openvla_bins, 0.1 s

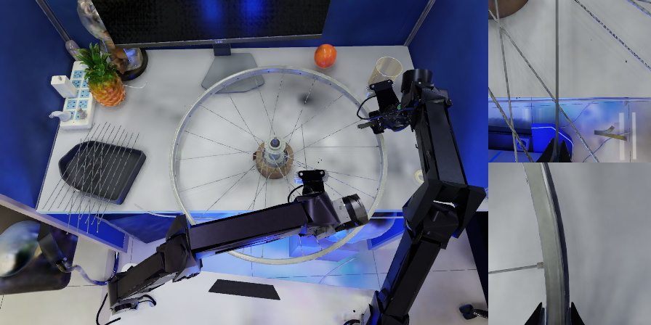R 370 -110 912, -9 5 99, 96 -27 10, 13. L 168 117 807, 11 -1 99, 99 -6 -11, 1. Camera 886, -2 -41 -91

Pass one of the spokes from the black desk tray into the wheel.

128 128 128 128 128 128 0 128 126 130 128 128 128 0
